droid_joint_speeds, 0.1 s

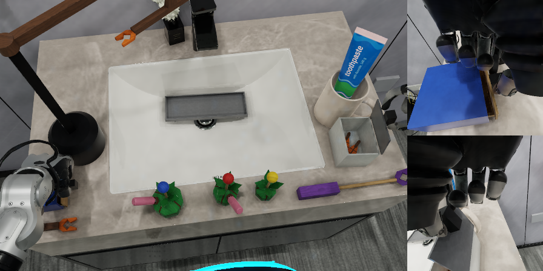R joints -40 -66 -1 50 -11 -32 55, 344 -320 137, 2 42 -91, -100 5 0, 32, tips -11 -75 149, -12 -121 147, 6 -80 107, 19 -83 99, 33 -86 91. L joints -32 75 -34 -4 22 20 -41, 305 273 30, -17 0 -99, 98 8 -17, 23, tips -5 76 146, -8 113 144, 7 78 106, 19 80 98, 33 85 91. Camera 76 30 669, 44 -4 -90, -8 -100 0

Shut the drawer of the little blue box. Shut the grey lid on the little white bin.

[0.03, 0.00, -0.04, -0.03, 0.00, 0.03, 0.02, 0.92, 0.020, -0.051, -0.013, 0.008, 0.037, -0.007, 0.000, 0.000, 0.000, 0.000, 0.000, 0.000, 0.000, 0.000, 0.000, 0.07, 0.08, 0.04, 0.09, -0.05, -0.14, 0.08, 0.68, 0.000, 0.000, 0.000, 0.000, 0.000, 0.000, 0.000, 0.000, 0.000, 0.000, 0.000, 0.000, 0.000, 0.000, 0.000]
